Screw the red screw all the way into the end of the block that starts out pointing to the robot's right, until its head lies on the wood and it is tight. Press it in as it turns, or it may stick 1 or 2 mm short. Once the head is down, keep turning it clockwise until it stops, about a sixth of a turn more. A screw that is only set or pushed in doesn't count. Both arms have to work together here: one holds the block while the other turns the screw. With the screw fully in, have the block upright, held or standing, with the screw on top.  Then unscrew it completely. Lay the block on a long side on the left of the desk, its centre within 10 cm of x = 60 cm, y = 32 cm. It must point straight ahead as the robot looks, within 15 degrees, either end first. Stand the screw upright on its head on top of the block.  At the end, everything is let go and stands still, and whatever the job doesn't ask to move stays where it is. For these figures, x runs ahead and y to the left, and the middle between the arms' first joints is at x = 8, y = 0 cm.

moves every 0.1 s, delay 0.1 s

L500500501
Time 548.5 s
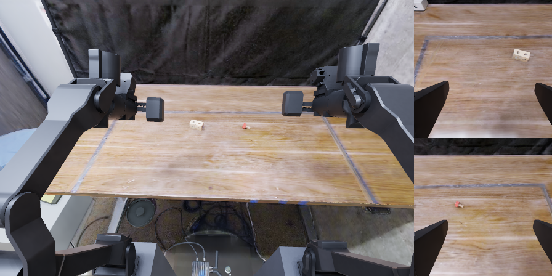C546 R570583362503560580600500497087 L448590364505567574600499494086

L502500504499503503500
L503501509499506506500
L505502515498509509500
L508504519498511511500
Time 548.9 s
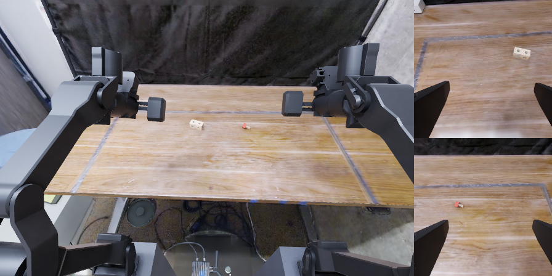C546 R570584362503560580600500497086 L449591366505568573599504489086

L510504523497514513500
L511507527497517515500
L513510530497519516500
L515514532497521517500
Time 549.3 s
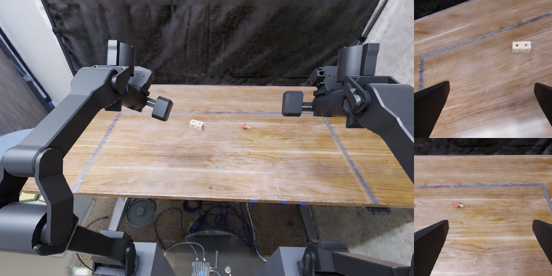C546 R570584362503560580600500497086 L453594376508572569592521468086

L517517534497522518500
L519520534496524519500
L521524534496525519500
L521527534497526519500
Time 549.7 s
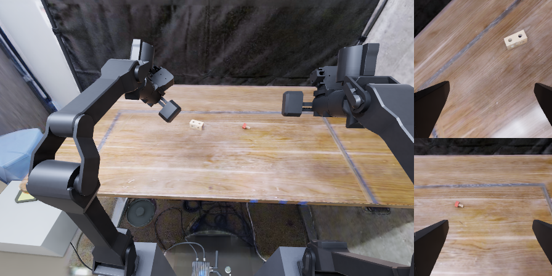C546 R570584362503560580600500497086 L460602389511578561569538439086

L522531534498526518500
L522533531498526517500
L523535529498526516500
L522537526498526516500
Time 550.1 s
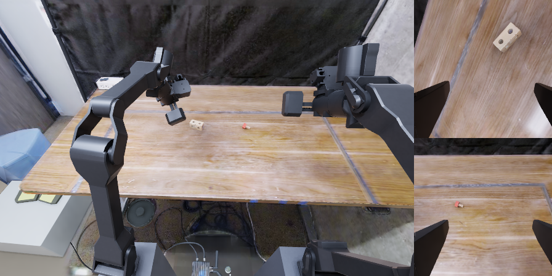C546 R570584362503560580600500497086 L469615402513584553532547418086

L522537522498525515500
L521535519498523513500
L518534516498521511500
L516531513499519510500
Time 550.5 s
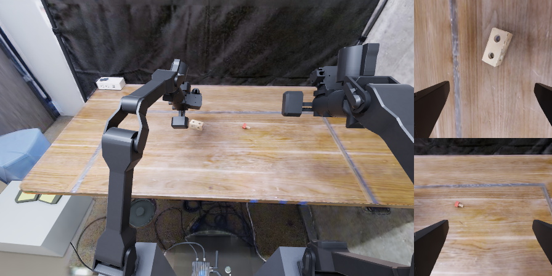C546 R570584362503560580600500497086 L477631410514588545493546412086

L514527510499517509500
L511522508499513507500
L508516505500510504500
L505509503500506502500
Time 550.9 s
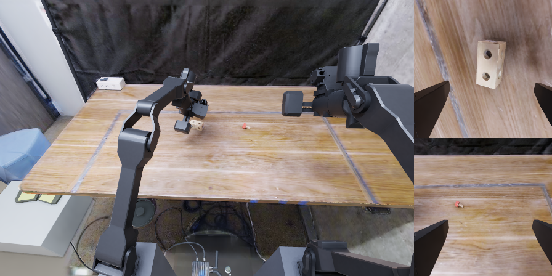C546 R570584362503560580600500496086 L482641414515591540469542415086

L503503501
hold
hold
hold
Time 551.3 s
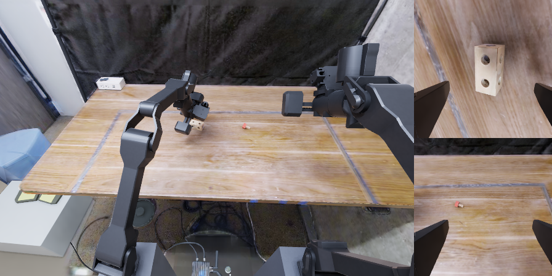C546 R570584362503560580600500496086 L483643414515591539466542416086

hold
R499501502500499499500
R498502508498497497500
R496505516496495494500
R494507524495492491500
R491511531493489488500
R488516537492487486500
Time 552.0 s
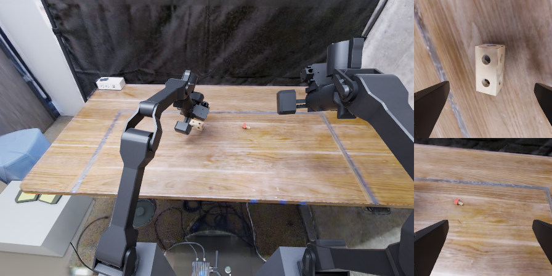C546 R568586369501565576600492505086 L483643414515591539466542416086

R485522541491485484500
R483528544490483483500
R480534546490481483500
R478541545489480483500
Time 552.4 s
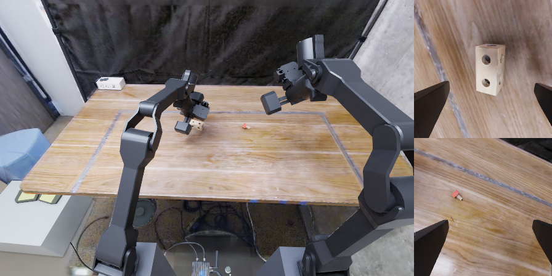C546 R562597386501574567592473529086 L483643414515591539466542416086

R476545543490479483500
R475550538490479483500
R475552533490480484500
R476551528491480486500
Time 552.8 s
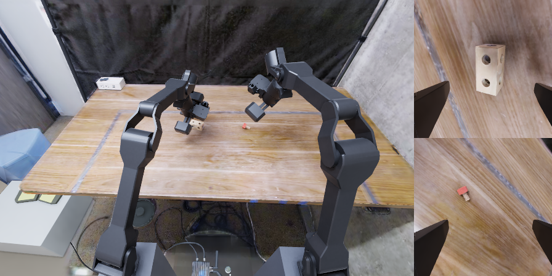C546 R552616402501583555571461559086 L483643414515591539466542416086

R478550523492482487500
R481545518493484489500
R485539513494486491500
R488528509496490494500
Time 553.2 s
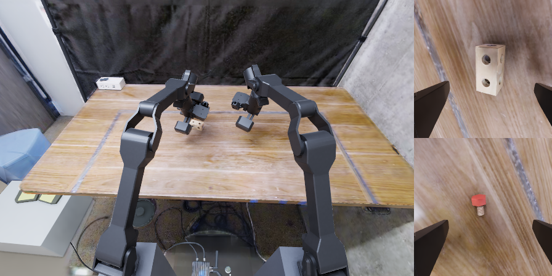C546 R544636411503589546547459578086 L483643414515591539466542416086

R493517505497494496500
R497506502499498498500
hold
hold
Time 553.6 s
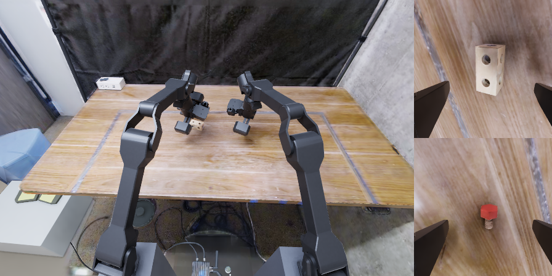C546 R541642412503590542539460583086 L483643414515591539466542416086

hold
hold
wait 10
R500505503500500500460 L499504502500501499463
R500512505499500499460 L500507504499502497463
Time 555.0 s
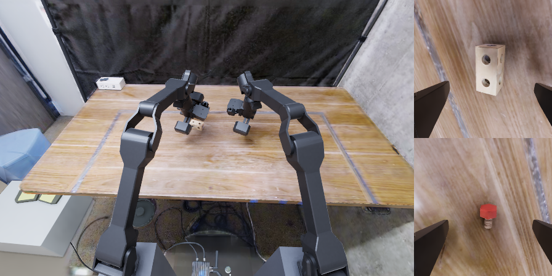C546 R541642412504590543539459582079 L483643414516591539466542416079

R500513507499500498461 L500510505498502496477
R501513507499501498483 L500510505498503496500
R499508504500500499505 L499506503499502498506
R500508505 L501507504
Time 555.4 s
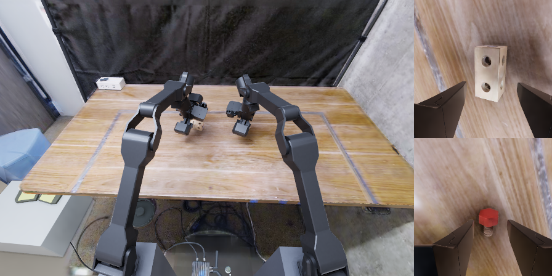C546 R541647415506591542539460583035 L483647416521591537466542416049

R500512506 L503511505
R501514507 L504514506
R501513506 L503513506
R500509504 L502507505
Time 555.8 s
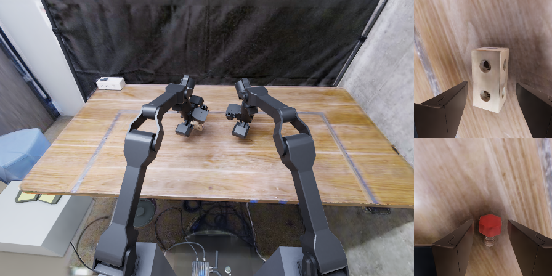C546 R541652417506591542539459583035 L484651417521591536465542416048

R500504502 L502504503
R500502501500500500465 L501501501501500500460
R500501500500500500465 L501501500500500500460
R500500501500500500480 L500500501500500500466
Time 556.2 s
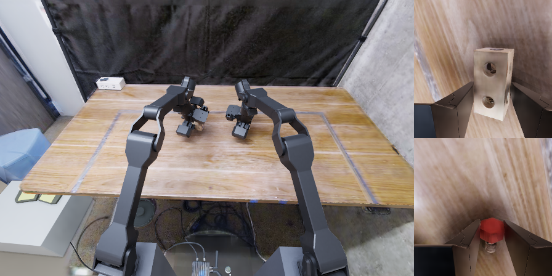C546 R542654418506591542539459583020 L485652418522590537465542416033

R500500500500500500482 L500500500500500500470
R499499500500500500482 L500501500500500500470
R500501500500500500482 L500502500500500500470
L499500494
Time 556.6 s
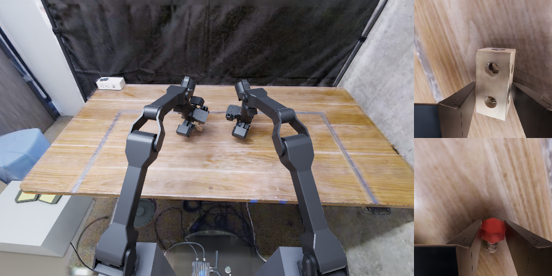C546 R542654418506591542539459583019 L485652418522590537465543416031

L499499488
L497499485
L498499491
L499499491
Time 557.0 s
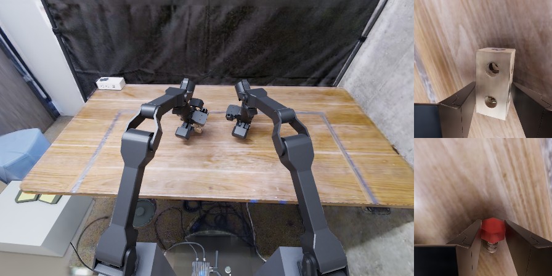C546 R542654418506590542539459582019 L484652414522590537465542416030

L498498489
L498499487
L498499492
L499499492
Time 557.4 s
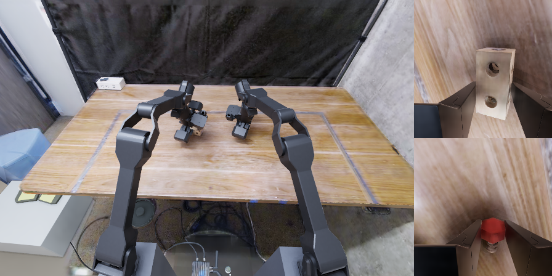C546 R542654418506590542539459582019 L483652410521591536465542416030

L499499491
L498500491
L498500492
L499500493
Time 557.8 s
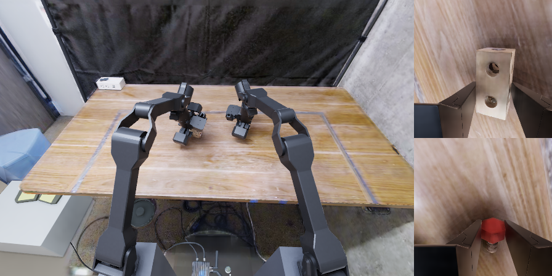C546 R542654418506590542539459582019 L483652406522591537465542416030

L499500494
L498499494
L499499494
L499500495
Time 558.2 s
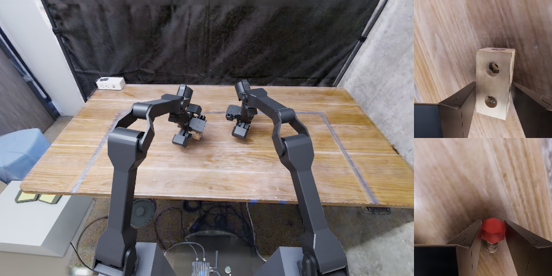C546 R542654418506590542539459582019 L482652404522590537465542416030

L500500495
L500500496
L499500496
L499500496
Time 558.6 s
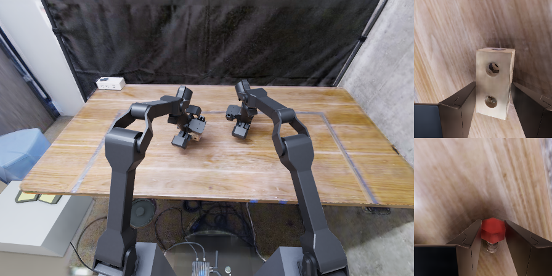C546 R542654418506590542539459582019 L482652402522590537465543416030

L500500496
L499501497499500500520
L500500499499500500520
L500499500500500500518
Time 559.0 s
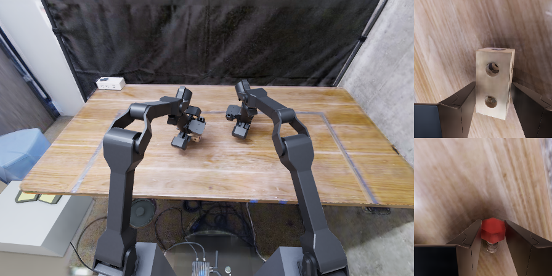C546 R542654418506590542539459582019 L482652400521591536465542416040

hold
hold
hold
hold
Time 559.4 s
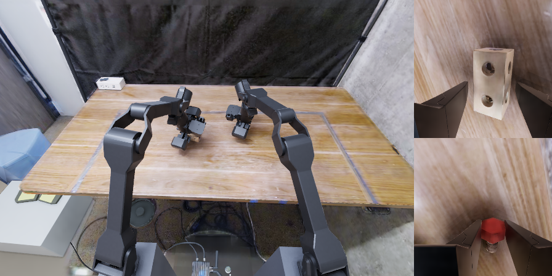C546 R542654418506590542539459582019 L482652400521591536465542416048

hold
L500502500496500501500
L500503500491500503500
L500504500489500504500
L500505500489500504500
L500505500489500503500
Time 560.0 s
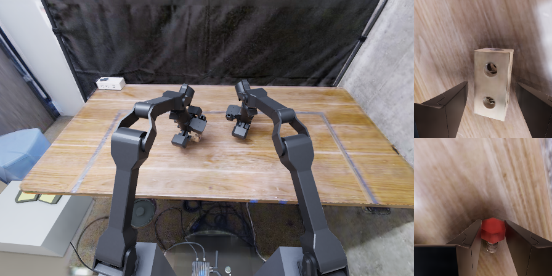C546 R542654418506590542539459582019 L482653401518595526464531412048

L500504500488500503500
L500502500493500502460
L500500500498500501460
L500501500500500500467
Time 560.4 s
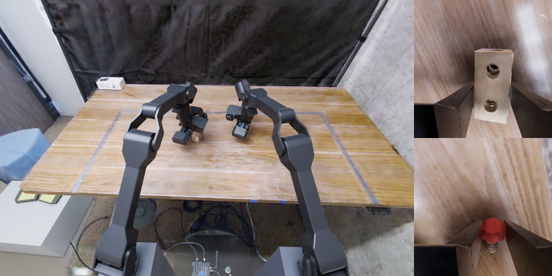C546 R542654418506590542539459582019 L482654401515598514463519409030

L500502499500500500474
L500502499500500500474
L499501500499500500474
hold
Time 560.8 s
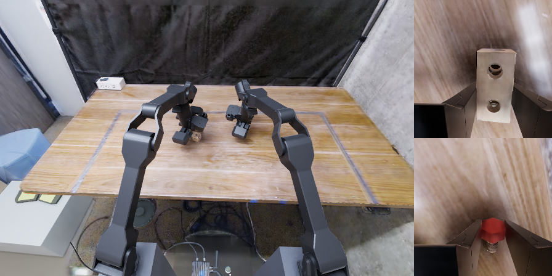C546 R542654418506590542539459582019 L482654401515598515463520409026

hold
hold
hold
hold
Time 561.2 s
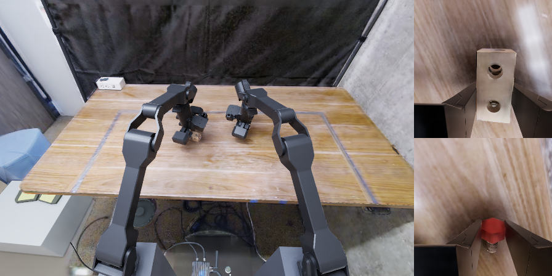C546 R542654418506590542539459582019 L482654401515598514463519409026

hold
R500485494501501501490 L505488497502499499490
R499470488503502503490 L508476495503497498490
R499462474505503505490 L518468489505497495490
R498460464507503506490 L525465486507497493490
R498462458507502507490 L529468482507497493490
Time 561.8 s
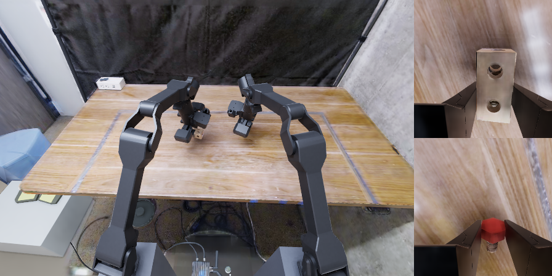C546 R542643410504589546543457580019 L486646398518597519467524409026

R499461458507502507490 L529467483506497493490
R499461459506502508490 L528466483506497492490
R499461459506503508490 L528466483506498491490
R498461458506502507490 L528467482505498491490
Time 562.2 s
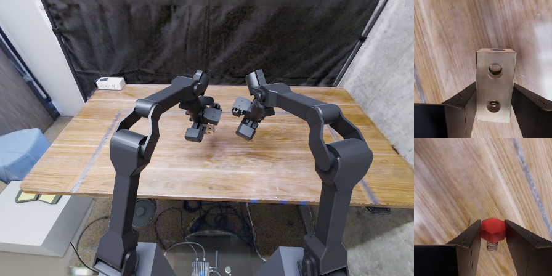C546 R541627394497584554550455574019 L498633391526592528473535410026

R499461458506502507490 L528467482504498491490
R499476473506502508490 L520481487504497491490
R499491488506503508490 L513495492504495490490
R499499495506503508490 L508502495504494490490
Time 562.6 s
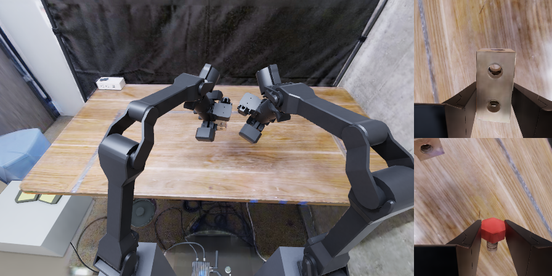C546 R541615381490579560557455569019 L508624385536587534482543411026

R499498495506504508490 L510501495504494490490
R499498495506504508490 L510500494503494490490
R500498496506503508490 L510501494503495490490
R500498496506503508490 L510501494503495489490
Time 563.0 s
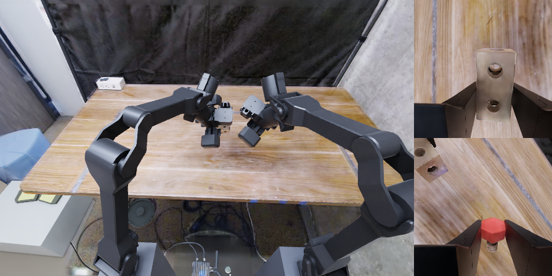C546 R541615379485573567565456562019 L511626383543580542496548412026

R499497495506503508490 L510500495503495489490
R499498495505503508490 L509500495503496489490
R499498495505502508490 L510500495502496489490
R499497495506502508490 L510501494502496489490
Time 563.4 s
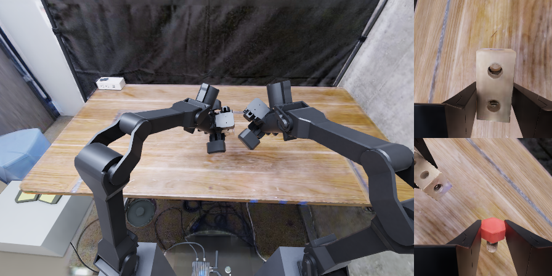C546 R541615377481566573572459556019 L515627380551572547509550414026

R499497495506502508490 L510500495502496488490
R499498496505502508490 L509500494502497488490
R499498495505502508490 L509500494502497488490
R499498495505502508490 L509500495501497488490
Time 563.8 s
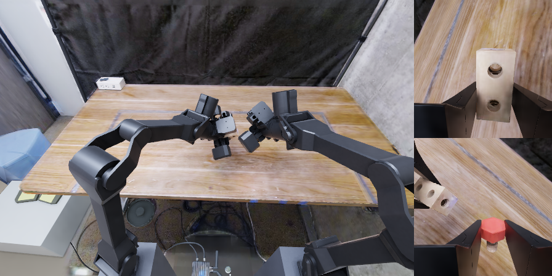C546 R540615375476558578578464551019 L519629378559562552522550416026

R499498495506502508490 L510501494501498488490
R500497495506502508490 L510500494501499488490
R500498495505501508490 L510500494501499489490
R499498495505501508490 L510501494500499489490
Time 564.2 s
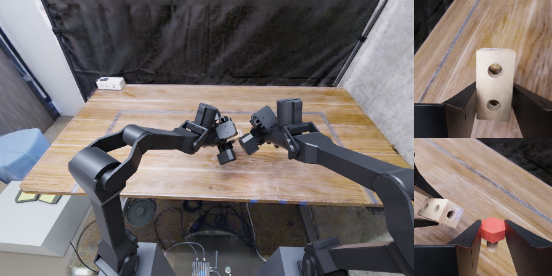C546 R540614373473550582583469546019 L523630376566551555532546417026

R499498495505501508490 L509502494500498488490
R499497495505501509490 L509500495500499487490
R499497495505501509490 L509500495500500488490
R500498495505501508490 L510501494500500488490
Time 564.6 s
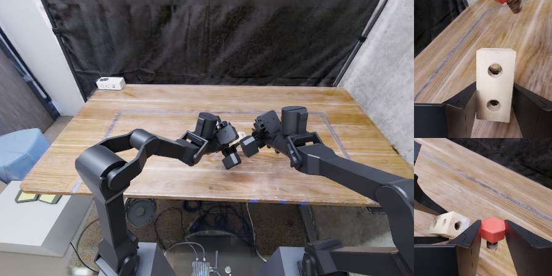C546 R540614371469541586587476543019 L527631373572540556541540418026

R500498495505500508490 L510501494500500488490
R500498495505500508490 L510500494499500488490
R499497495505500508490 L509500494499501488490
R499498495505500507490 L509501494499501488490
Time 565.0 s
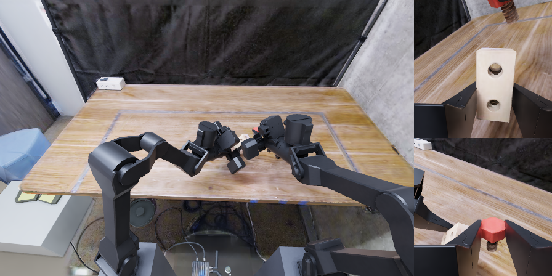C546 R540614369466532588590483541019 L531632371578529556547532418026

R499498495505500507490 L509500494500502488490
R500498496503500505490 L506500497500501493490
R500498497503500505490 L505499497500501494490
R499498497503499505490 L505500497499501493490
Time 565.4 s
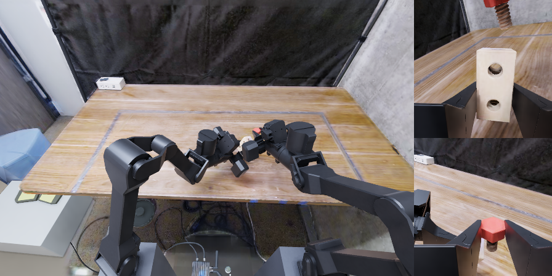C546 R540613367464524590591489540019 L534633369582519554550524417026

R499499497503499504490 L506500496499501492490
R500498497503500504490 L505500497499501493490
R500499497503500504490 L505500497500502494490
R499498497503499504490 L505499497500502494490
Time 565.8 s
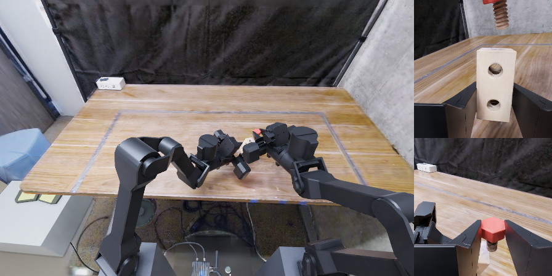C546 R540613366462518591591492540019 L536634367584512553551518416026

R499498498502499504490 L505499497500502494490
R500499498502500503490 L504498498500501494490
R500498498502500503490 L504499498500501495490
R500498498502500503490 L504499498500501496490
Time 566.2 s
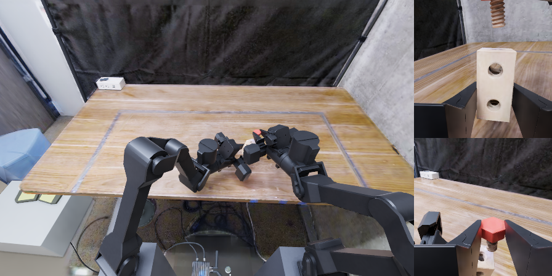C546 R540613365461514591591496540019 L538634366586507551550513415026

R499499498502499503490 L504498498499501496490
R499498498502499503490 L503499498499501495490
R500498499 L502498498500501496490
R500499499501500502490 L502498499501501497490
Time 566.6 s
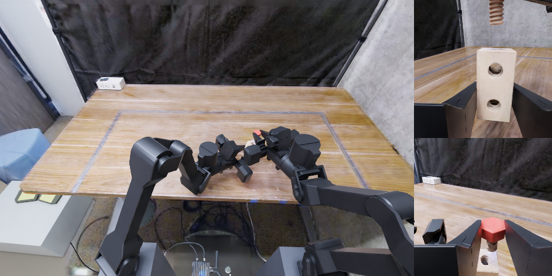C546 R540613365460510591591498541019 L539635365586503550550509414026

R500499498502500503490 L503498499500502496490
R499498498502499503490 L504500498499502495490
R499498498502499503490 L504498498499502495490
R499499498502499503490 L504498498500501496490
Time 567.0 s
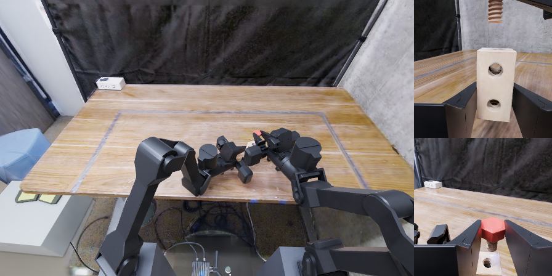C546 R540613364459507591591501541019 L540635364588498548548506413026

L503498499500501497490
L501498500
L500498500
L499498501
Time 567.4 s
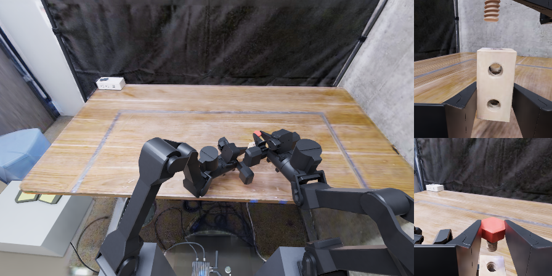C546 R540613363459505591591502541019 L541635364588496547547504412026

L500497501
hold
hold
hold
hold
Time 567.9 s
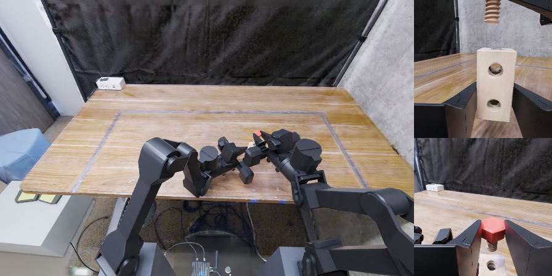C546 R540612364458505591591502541019 L541635364588496547547504412026

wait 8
R501503499499500499490
R501505499498500499490
R501506499497500499490
R500507499497500499490
R500506499
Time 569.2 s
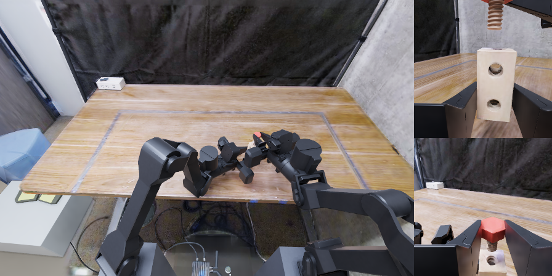C546 R540614363458508591591503541019 L541635364588496547547504412026

R500506500498500500490
R500507499497499500490
R500506499497500499490
R500504500
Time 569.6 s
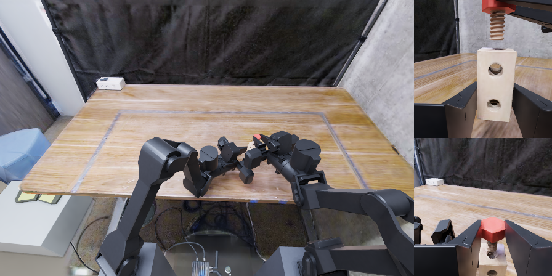C546 R540616363458511590591503542019 L541635364588496547547504412026

R500503500
hold
R500503500
R499503500
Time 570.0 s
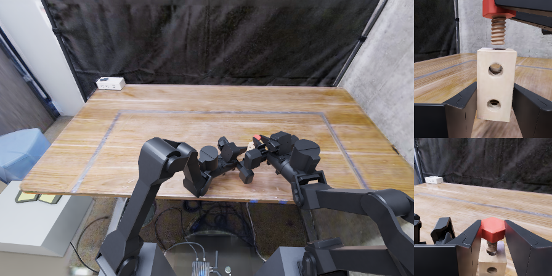C546 R540617363459512590591503541019 L541635364588496547547504412026

R500504500
R500504501
R500505500
R501506500
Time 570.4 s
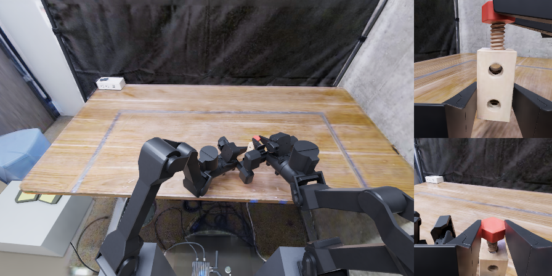C546 R540618363458511590591503542019 L541635364588496547547504412026

R500504500
R500503500
R500502500
R501502500
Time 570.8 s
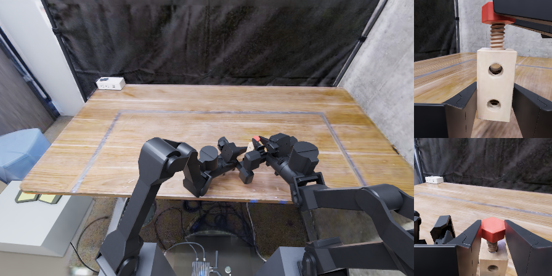C546 R540618363458511590591503542019 L541635364588496547548504412026

R500502500
hold
R500502500
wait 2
R501501500
R502501499
R502500499
R502501499
R501499501 L499502500
hold
